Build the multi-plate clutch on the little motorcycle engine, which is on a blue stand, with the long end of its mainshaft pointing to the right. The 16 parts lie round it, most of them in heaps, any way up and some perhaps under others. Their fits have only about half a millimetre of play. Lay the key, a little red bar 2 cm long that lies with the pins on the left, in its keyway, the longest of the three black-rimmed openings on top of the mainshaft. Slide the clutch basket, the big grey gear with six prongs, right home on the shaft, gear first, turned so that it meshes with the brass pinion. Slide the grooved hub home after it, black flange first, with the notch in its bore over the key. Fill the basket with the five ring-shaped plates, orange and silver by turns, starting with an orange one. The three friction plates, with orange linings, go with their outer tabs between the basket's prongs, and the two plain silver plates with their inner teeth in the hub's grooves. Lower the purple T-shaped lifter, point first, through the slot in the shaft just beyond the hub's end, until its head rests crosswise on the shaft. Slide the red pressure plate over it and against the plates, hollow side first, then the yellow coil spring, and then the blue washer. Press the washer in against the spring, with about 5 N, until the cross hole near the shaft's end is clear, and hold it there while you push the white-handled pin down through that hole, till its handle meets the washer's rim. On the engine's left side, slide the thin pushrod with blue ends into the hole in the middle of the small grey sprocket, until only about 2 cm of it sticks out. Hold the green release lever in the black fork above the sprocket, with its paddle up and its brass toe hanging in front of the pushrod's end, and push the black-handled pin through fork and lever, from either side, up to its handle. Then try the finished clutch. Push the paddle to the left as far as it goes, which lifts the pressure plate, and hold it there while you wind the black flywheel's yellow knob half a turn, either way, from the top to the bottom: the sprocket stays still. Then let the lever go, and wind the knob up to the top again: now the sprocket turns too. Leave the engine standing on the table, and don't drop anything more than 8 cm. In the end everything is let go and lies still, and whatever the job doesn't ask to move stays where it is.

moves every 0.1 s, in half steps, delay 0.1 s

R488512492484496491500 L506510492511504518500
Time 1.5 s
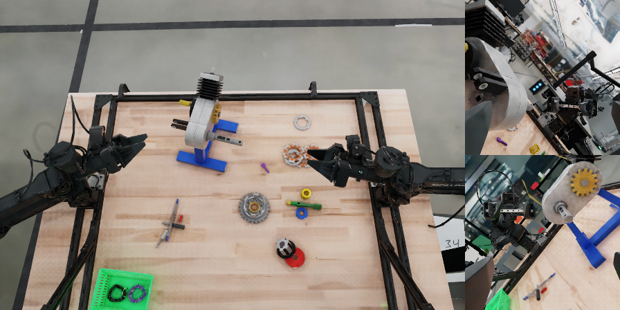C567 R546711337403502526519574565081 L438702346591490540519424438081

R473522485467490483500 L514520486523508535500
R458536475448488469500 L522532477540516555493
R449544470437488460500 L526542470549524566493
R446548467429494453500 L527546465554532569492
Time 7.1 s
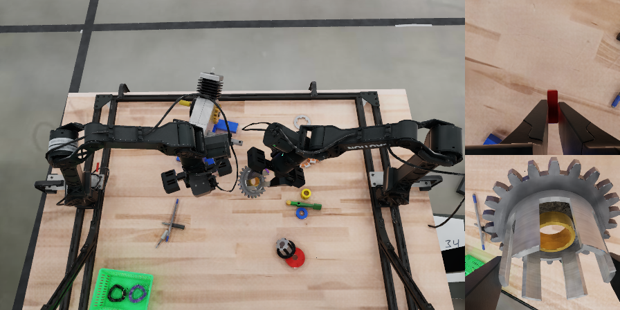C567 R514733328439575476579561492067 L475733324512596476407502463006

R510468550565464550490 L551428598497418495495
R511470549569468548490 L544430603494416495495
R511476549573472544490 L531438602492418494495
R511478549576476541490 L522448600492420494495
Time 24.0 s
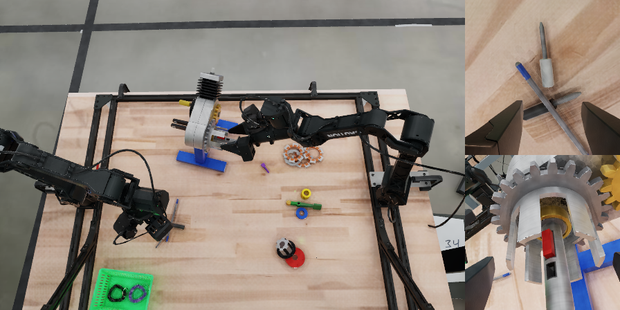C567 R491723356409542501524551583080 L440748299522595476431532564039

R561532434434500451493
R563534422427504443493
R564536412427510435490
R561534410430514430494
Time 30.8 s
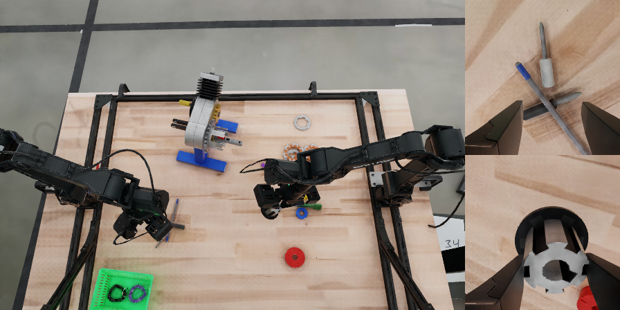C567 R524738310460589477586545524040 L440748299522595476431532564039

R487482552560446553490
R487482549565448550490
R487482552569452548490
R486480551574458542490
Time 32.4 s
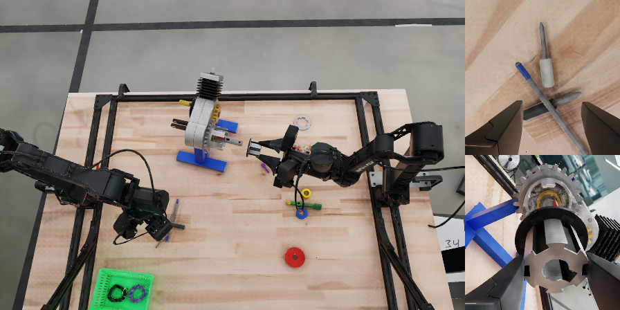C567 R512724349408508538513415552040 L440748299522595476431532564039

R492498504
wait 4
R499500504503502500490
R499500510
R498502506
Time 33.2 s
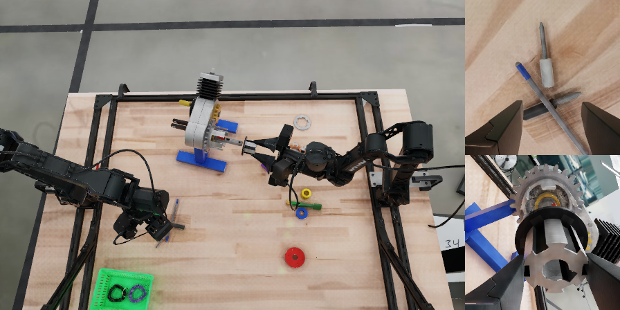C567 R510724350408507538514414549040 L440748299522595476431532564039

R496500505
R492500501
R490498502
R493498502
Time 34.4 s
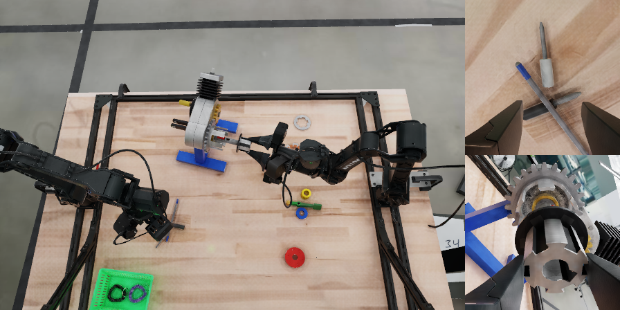C567 R506724352408506539514413548040 L440748299522595476431532564039

R489500504
R492500501
R492498504
R490500502
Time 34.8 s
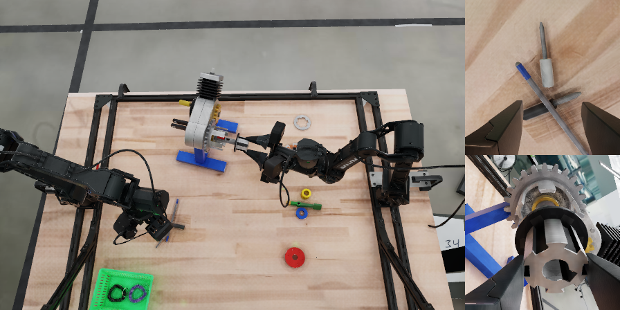C567 R504724353408506539514413548040 L440748299522595476431532564039

R490500502
R492500501
R492500501
R490502502
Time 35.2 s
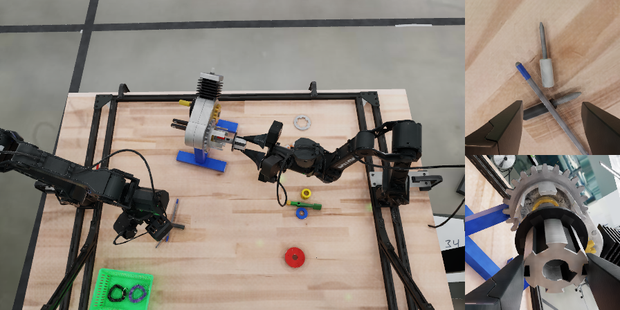C567 R502724353408506539514414548040 L440748299522595476431532564039

R490500502
R490500502
R490500502
R490502502
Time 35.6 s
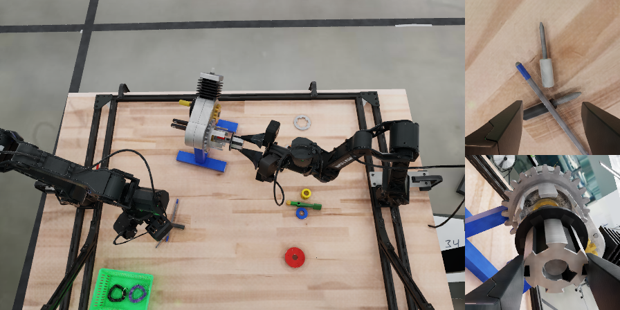C567 R500724353408506539514414548040 L440748299522595476431532564039

R490500502
R492502501
R500500500
R500500500
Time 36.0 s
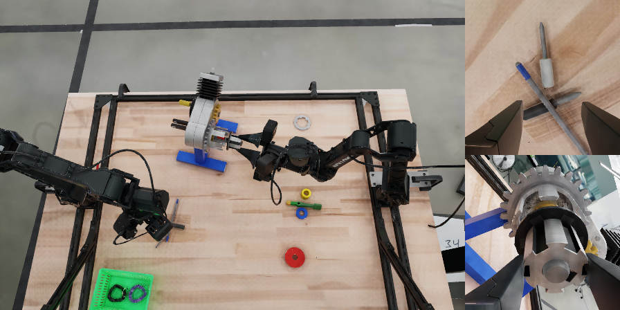C567 R499724354408506539514414548040 L440748299522595476431532564039

hold
hold
hold
hold
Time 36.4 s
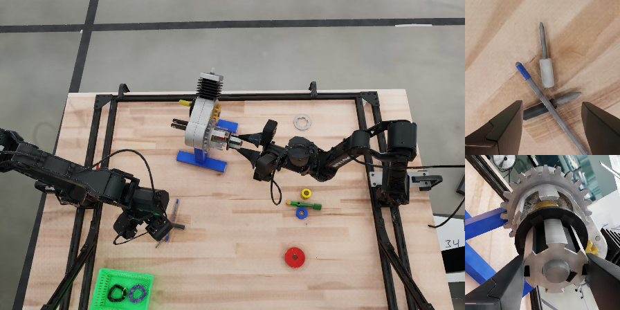C567 R499724354408506539514414548040 L440748299522595476431532564039

R496500502
R493498502
R492500501
R493498502
R492502504
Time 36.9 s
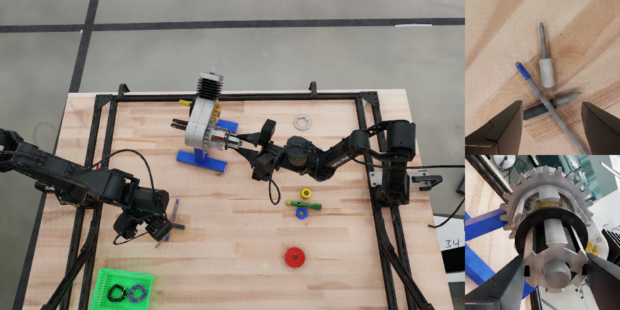C567 R498724354408507539514413548040 L440748299522595476431532564039

R490502502
R493500502
R493498502
R494500500
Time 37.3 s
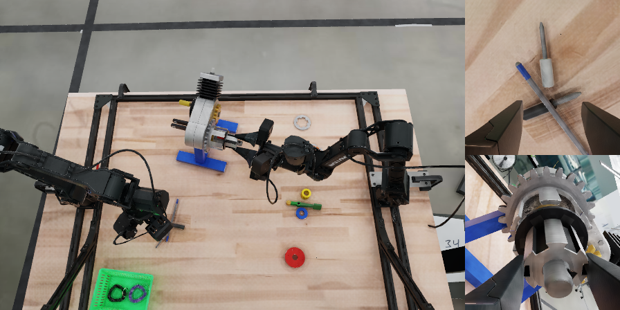C567 R496724355408506539514414548040 L440748299522595476431532564039

R495500503
R500500500
R500500500
hold
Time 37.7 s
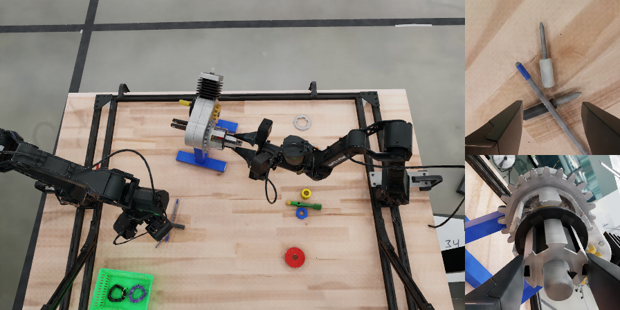C567 R496724355408506539514414548040 L440748299522595476431532564039

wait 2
R503502500
R505502497
R506502500
hold
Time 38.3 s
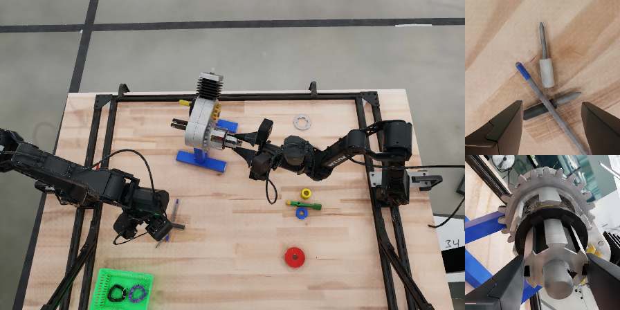C567 R496724355408506539515414548040 L440748299522595476431532564039

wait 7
R498500499
R497500500500500497490
R494500500
R493500502
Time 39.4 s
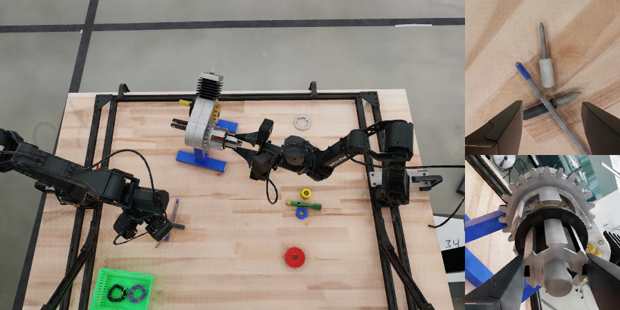C567 R496724355408507539514413548040 L440748299522595476431532564039

R492500501
R490498502
R500500500
R500500500
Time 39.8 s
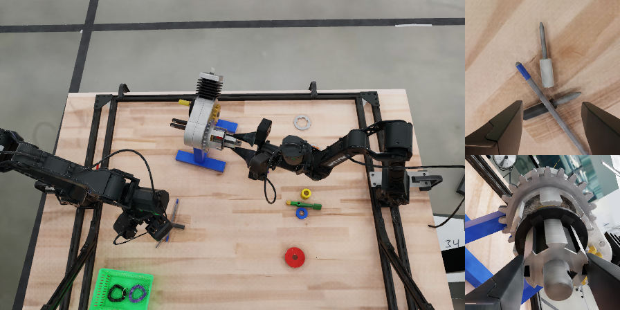C567 R495724355408507539514413548040 L440748299522595476431532564039

hold
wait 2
R503502500
R504502498
R504502498
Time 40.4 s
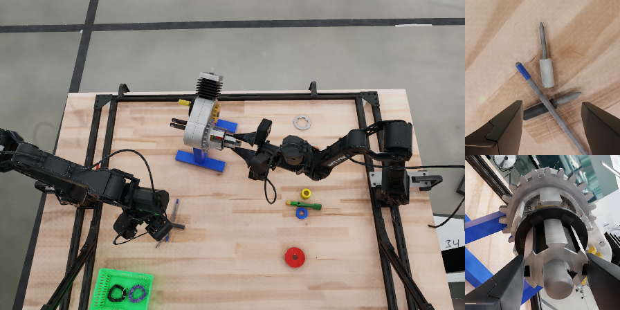C567 R495724355408507539514413548040 L440748299522595476431532564039

hold
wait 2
R498502499
R497502500501502498490
R496500502
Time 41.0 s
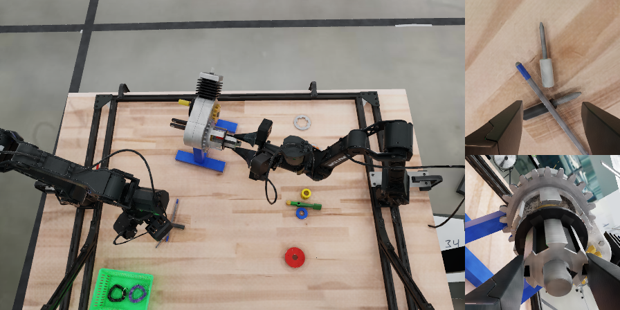C567 R496724354408507539514413548040 L440748299522595476431532564039

R493500502
R500500500
R500500500
hold
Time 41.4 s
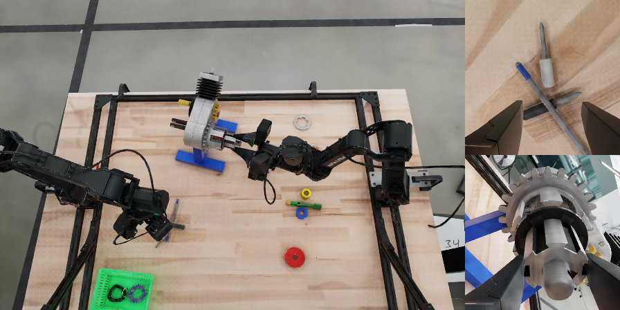C567 R495724355408507539514413547040 L440748299522595476431532564039

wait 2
R503500500
R507500498
R507500498
hold
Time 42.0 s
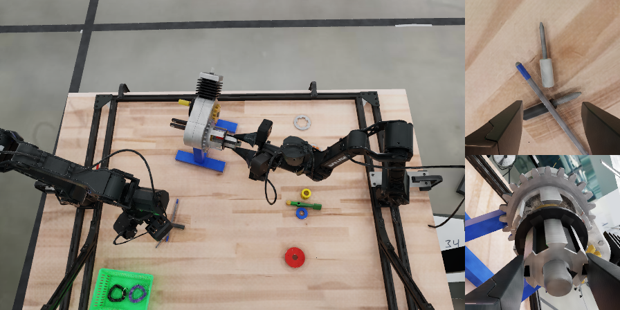C567 R496724354408507539514413547040 L440748299522595476431532564039

hold
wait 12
R500498500518500497490
R502498501537502490490
R502500501549502486490
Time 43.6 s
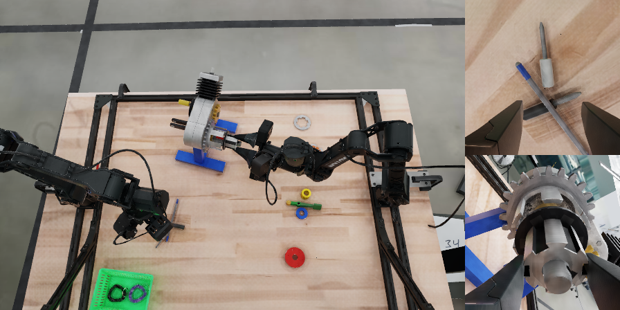C567 R496724354409506540512410541040 L440748299522595476431532564039

R500500500549502486490
R500500500549502486490
R500500503549502486490
R500500503547502488490
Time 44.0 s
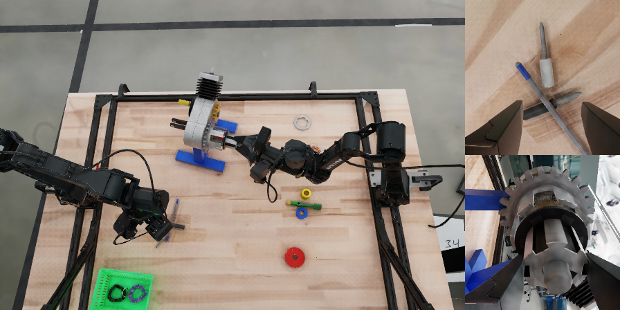C567 R496724354409500542503400508040 L440748299522595476431532564039

R502502501546500486490
R500502500547502485490
R500500500549502486490
R502502501549502486490
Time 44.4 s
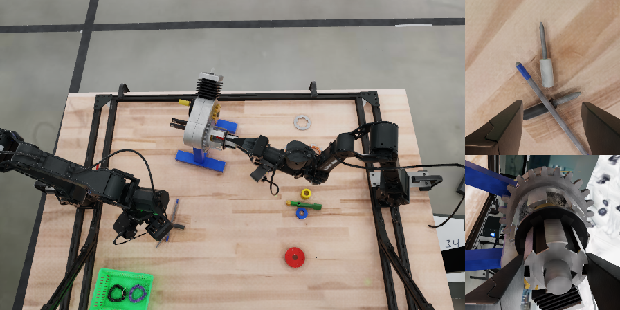C567 R496724354409495540494403475040 L440748299522595476431532564039

R500502500549502486490
R500502503528502492490
R500500503510500498490
hold
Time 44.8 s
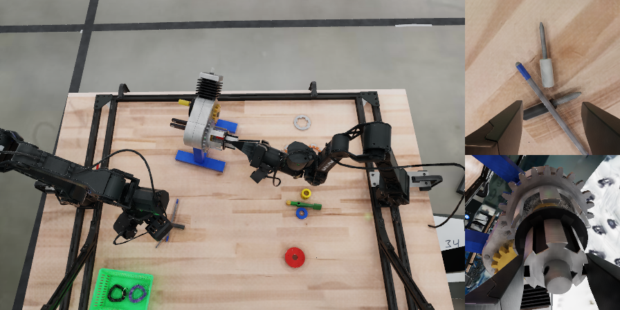C567 R496724354408491539488414451040 L440748299522595476431532564039

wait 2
R502504501
R500504500
hold
R500502500498500499490
R500502500498502496490
R500500500500500500490
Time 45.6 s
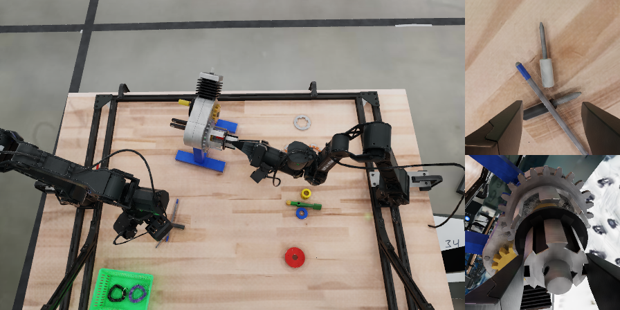C567 R496724354408491539488414451040 L440748299522595476431532564039

R500500500500500500490
hold
hold
hold
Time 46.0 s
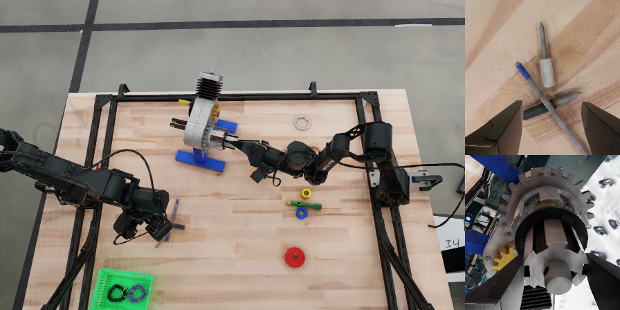C567 R496724354408492539487414451040 L440748299522595476431532564039

hold
R498500499
R497500500
R495500503
R495500503
R493498502
R495498503
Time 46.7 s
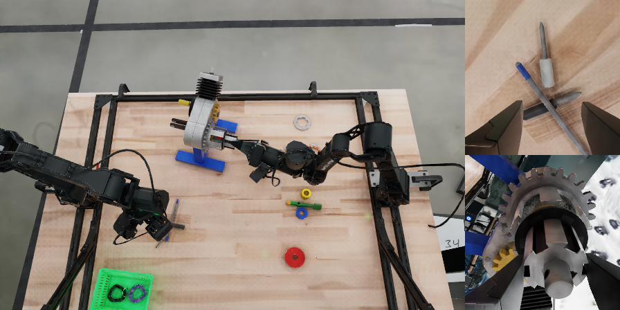C567 R495724355408492539487414452040 L440748299522595476431532564039

R500500500
R500500500
hold
hold
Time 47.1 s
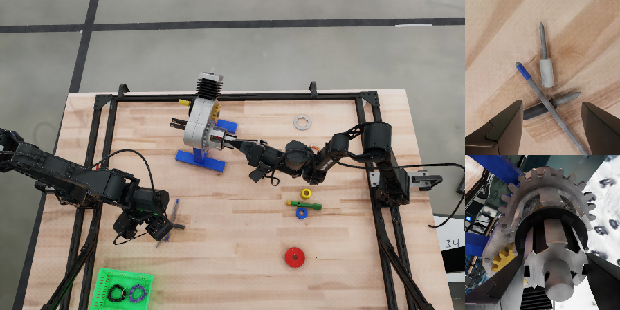C567 R495724355408492539487414451040 L440748299522595476431532564039

hold
R503500500
R504500498
R504500498
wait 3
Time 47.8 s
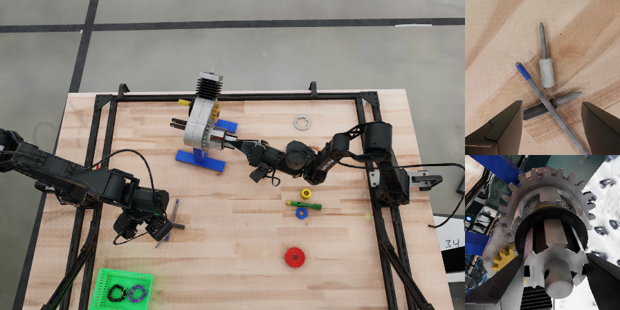C567 R495724354408492539487414452040 L440748299522595476431532564039

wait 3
R498498499
R497498500
R496498502
R492498504
R489498504
R490496502
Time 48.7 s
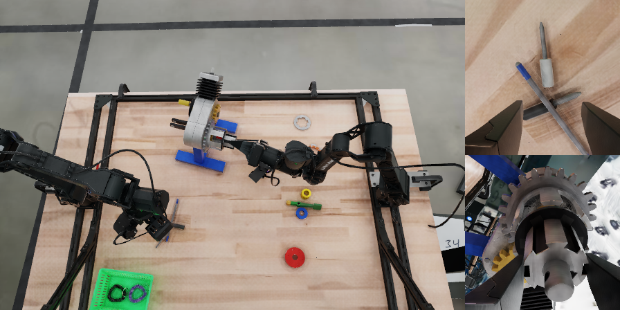C567 R495724355408492539487414452040 L440748299522595476431532564039

R492498504
R490498502
R489496504
R490498502
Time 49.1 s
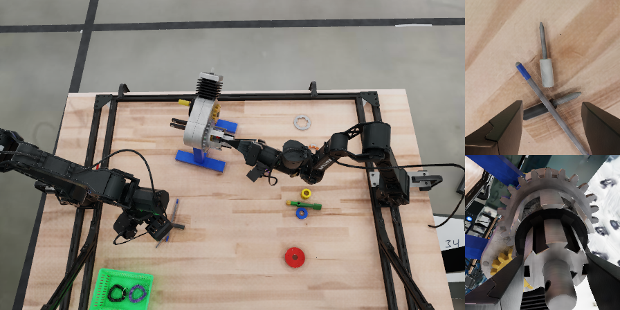C567 R493724355408492539487414452040 L440748299522595476431532564039

R489498504
R489498504
R489498504
R490500502
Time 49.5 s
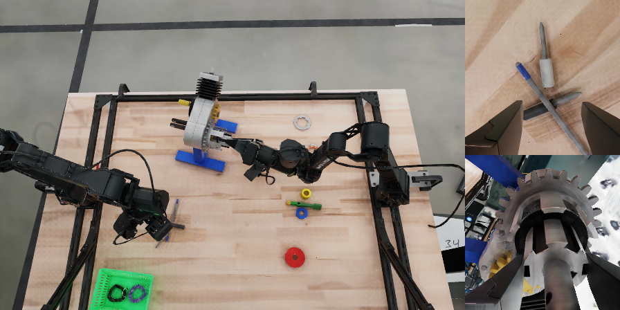C567 R491724356408493539487414452040 L440748299522595476431532564039

R489498501
R487496502
R488496505
R489498504
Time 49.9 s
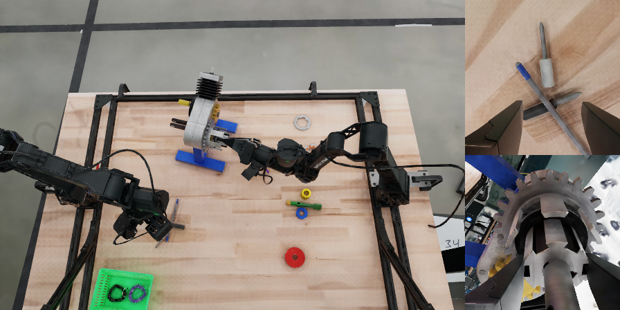C567 R489724356408493539486414452040 L440748299522595476431532564039

R489498504
R489498504
R492498501
R497498500
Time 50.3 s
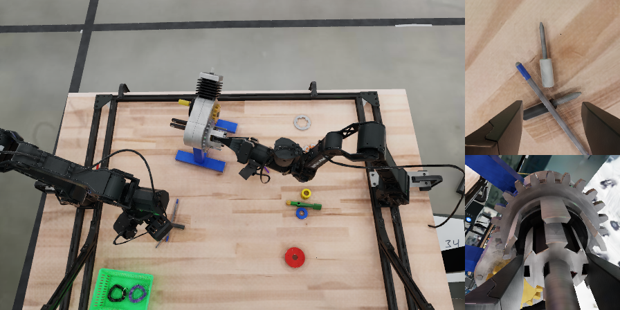C567 R488724357408492539487414452040 L440748299522595476431532564039

hold
hold
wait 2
R498498499500498500514
R500498500500500500509
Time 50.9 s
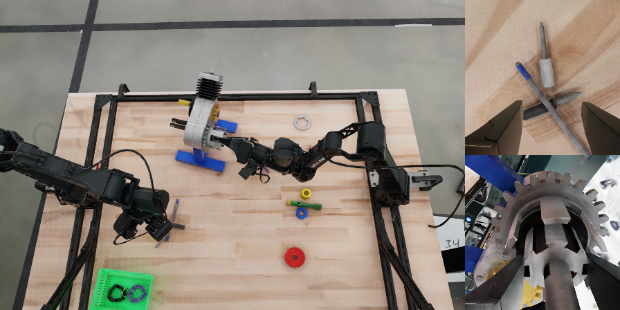C567 R487724357408493539487414452041 L440748299522595476431532564039

R500498500500500500506
R498494499
hold
hold
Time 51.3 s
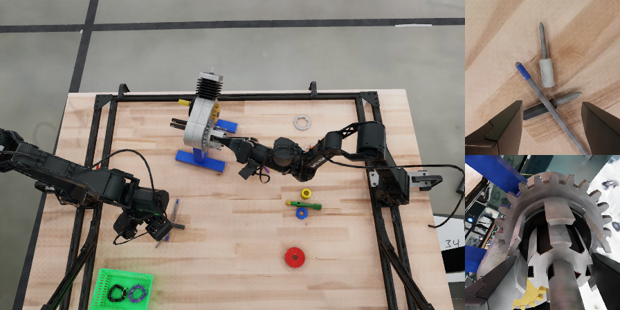C567 R487724357408493539486414452049 L440748299522595476431532564039

R524500497488500498500
R551502493479502497500
R572506501450508491505
R583506510425512489505
R591508514410520489508
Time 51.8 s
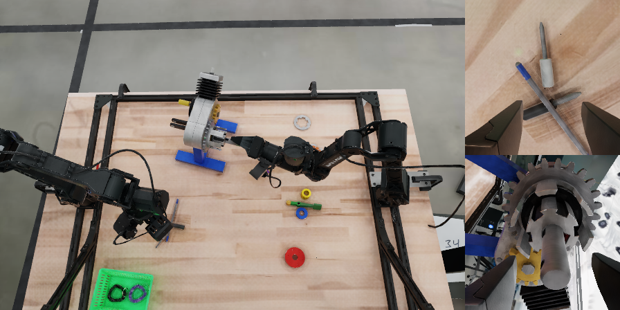C567 R498724357410506542482405474052 L440748299522595476431532564039

R595512515407528489506
R593512514410536492508
R592518512411542493505
R591522514414548493507
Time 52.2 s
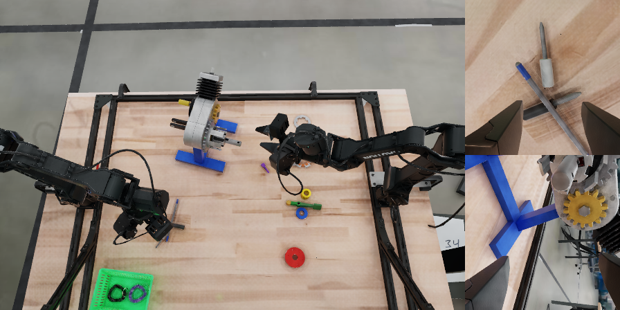C567 R517725359422541547477411540061 L440748299522595476431532564039

R589522513416552494505
R587526511422558496507
R586528510426562495505
R586530510429568494507
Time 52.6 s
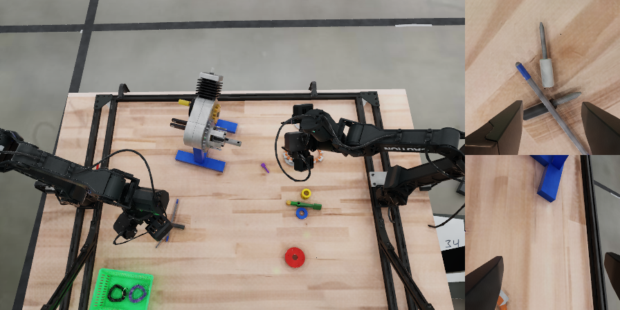C567 R535729362442569543501448586069 L440748299522595476431532564039

R585532512431572494505
R582536509438572492507
R579534509442570491505
R559526505460554492500
